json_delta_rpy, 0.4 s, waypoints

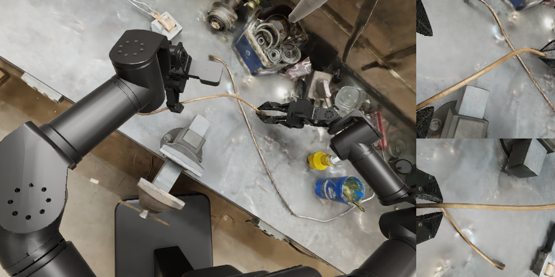R 513 -251 87, 26 56 -79, 96 -26 13, 16. L 542 45 175, -4 -44 -90, -96 26 -8, 95. Camera 311 219 905, 12 -31 -94, -4 -95 30

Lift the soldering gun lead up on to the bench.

{"right": {"position": {"x": 0.2, "y": 0.1, "z": -0.2}, "rotation": {"roll": 0.0, "pitch": 0.1, "yaw": 0.0}, "grip": 0.00}, "left": {"rotation": {"roll": 0.0, "pitch": 0.1, "yaw": 0.0}}}
